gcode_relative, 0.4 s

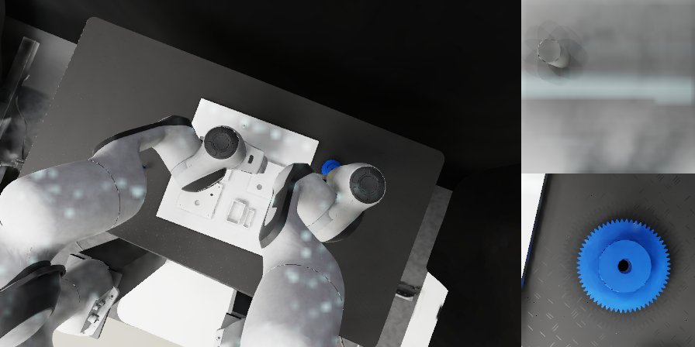R 525 -313 83, 2 0 -100, 21 -98 1, 57. L 503 -25 24, -1 -1 -100, 1 -100 1, 11. Camera 448 -132 910, 4 2 -100, 35 -94 0

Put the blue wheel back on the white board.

T1 G91 G1 X10.7 Y-4.3 Z0.4 A-0.1 B0.2 C-4.9 S57.8
T2 G91 G1 X0.0 Y0.0 Z0.0 A0.0 B0.0 C0.0 S0.0
